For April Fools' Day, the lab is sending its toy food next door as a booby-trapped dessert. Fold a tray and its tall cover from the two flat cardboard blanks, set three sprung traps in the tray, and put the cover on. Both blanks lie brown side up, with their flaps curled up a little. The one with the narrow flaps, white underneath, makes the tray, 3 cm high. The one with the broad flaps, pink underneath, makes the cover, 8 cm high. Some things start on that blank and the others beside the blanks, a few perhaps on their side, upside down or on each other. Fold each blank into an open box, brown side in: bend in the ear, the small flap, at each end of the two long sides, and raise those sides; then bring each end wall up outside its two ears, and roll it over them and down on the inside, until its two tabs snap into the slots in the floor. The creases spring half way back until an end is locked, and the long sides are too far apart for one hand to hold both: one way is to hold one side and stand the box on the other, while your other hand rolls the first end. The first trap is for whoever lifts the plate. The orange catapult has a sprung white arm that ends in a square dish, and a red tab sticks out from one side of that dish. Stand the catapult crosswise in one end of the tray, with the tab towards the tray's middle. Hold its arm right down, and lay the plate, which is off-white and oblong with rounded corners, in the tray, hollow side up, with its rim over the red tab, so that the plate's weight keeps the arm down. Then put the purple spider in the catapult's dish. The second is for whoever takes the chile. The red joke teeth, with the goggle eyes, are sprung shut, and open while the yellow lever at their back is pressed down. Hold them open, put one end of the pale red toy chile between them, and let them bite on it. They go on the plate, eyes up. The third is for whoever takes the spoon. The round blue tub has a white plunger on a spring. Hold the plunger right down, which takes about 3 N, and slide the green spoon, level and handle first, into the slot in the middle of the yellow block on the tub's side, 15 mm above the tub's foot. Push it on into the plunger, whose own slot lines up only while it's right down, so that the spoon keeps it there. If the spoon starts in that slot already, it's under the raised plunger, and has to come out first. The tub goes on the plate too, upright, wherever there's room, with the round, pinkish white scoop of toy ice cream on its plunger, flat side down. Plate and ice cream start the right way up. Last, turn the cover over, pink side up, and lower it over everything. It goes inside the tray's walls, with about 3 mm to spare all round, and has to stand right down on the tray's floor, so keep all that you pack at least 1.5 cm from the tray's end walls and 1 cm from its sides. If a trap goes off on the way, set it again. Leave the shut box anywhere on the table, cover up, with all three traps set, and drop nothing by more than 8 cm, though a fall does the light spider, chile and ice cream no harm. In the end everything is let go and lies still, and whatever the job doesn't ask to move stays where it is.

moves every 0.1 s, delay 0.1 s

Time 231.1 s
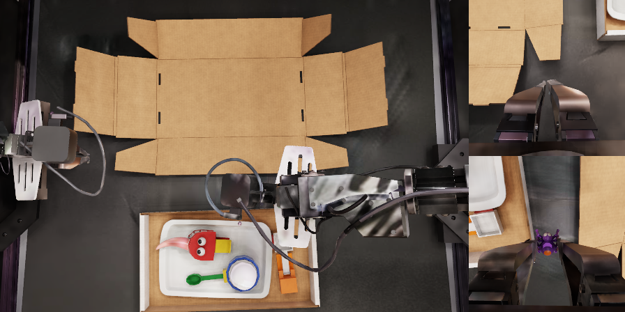C583 R530665248501600500495500400021 L441662267543591501499500600000

R495500468500495501490
R496500475500496501490
R496499478500497501490
R496499479500497501490
R496499481500497501490
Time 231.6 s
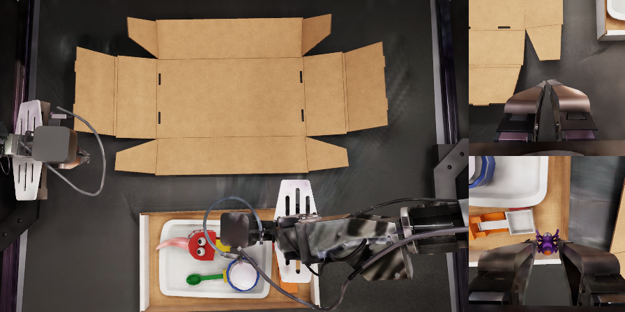C583 R530666236501600500501500400021 L441662267543591501499500600000

R496499483499497501490
R497499486
R498499487
R497499487500498501490
R498499486
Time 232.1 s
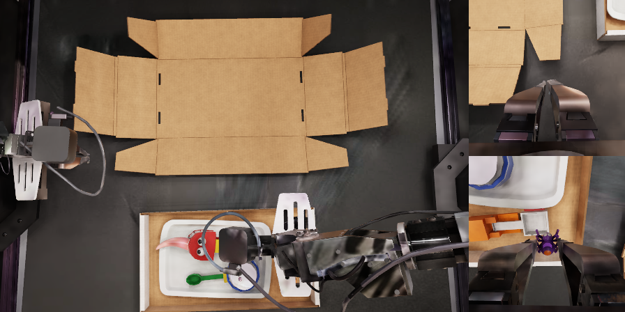C583 R529666232501600500503500400021 L441662267543591501499500600000

R498499488
R498498491
R498498494
R498498495
R498498495
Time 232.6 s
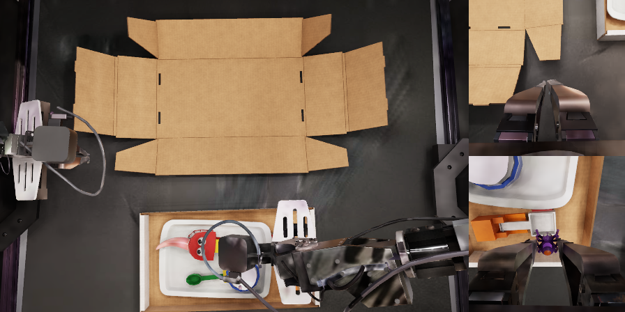C583 R529666229501600500504500400021 L441662267543591501499500600000

R498498496
R499499497
hold
hold
hold
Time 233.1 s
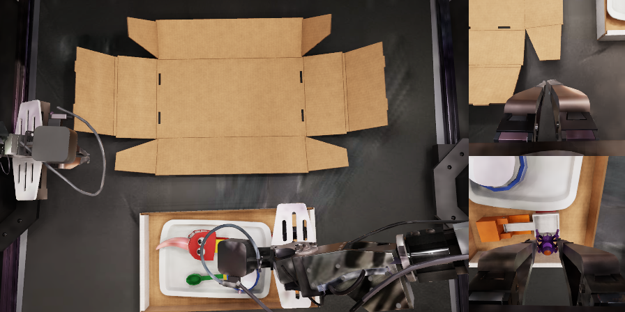C583 R529666228500600500504500400021 L441662267543591501499500600000

hold
R500508500
R499514500
R499515501
R502515501
R504515502
R505515502
